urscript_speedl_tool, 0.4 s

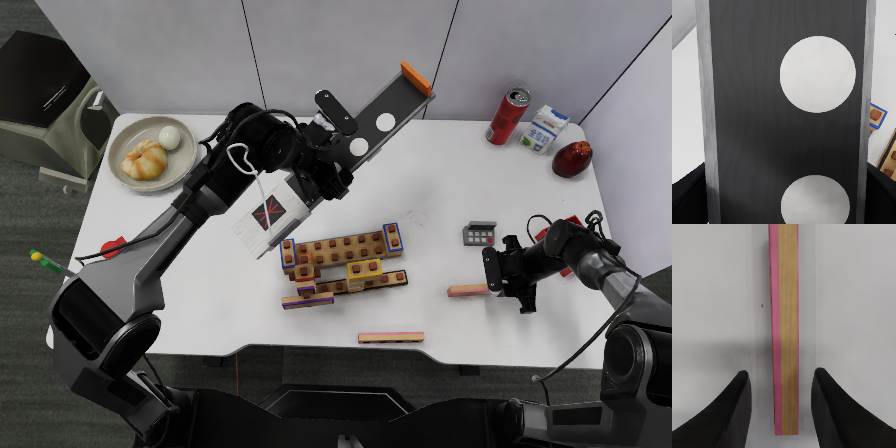R 312 799 234, -17 98 -1, -6 -1 100, 29. L -16 577 368, 34 87 37, 63 8 -77, 70. Camera 859, -1 91 42, 100 1 0

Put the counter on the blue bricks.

speedl(in_tool([0.000, 0.000, 0.000, 0.00, 0.00, 0.00]), a=5) # right
rq_move(178) # right
speedl(in_tool([-0.027, 0.051, 0.096, -0.15, -0.17, 0.43]), a=5) # left
rq_move(181) # left
